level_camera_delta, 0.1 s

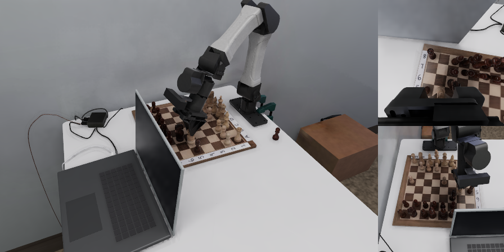R 7 578 697, -42 88 -24, -52 -1 85, 17. Camera 644, 0 62 78, 100 0 0

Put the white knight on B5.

R499501496500497500485
